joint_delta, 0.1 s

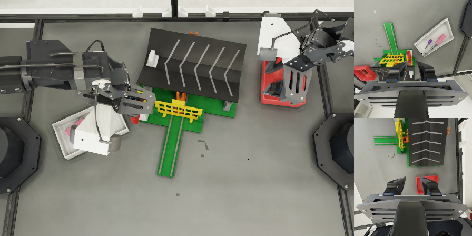R joints -28 -23 36 5 59 -19, 127 -207 184, 7 33 -94, 98 -21 0, 49. L joints 9 1 11 3 78 112, 72 116 170, 5 0 -100, 23 97 1, 35. Camera -146 -1 780, 30 0 -95, -1 -100 0

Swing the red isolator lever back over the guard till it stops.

R500500500500500500501 L506516482484501505501
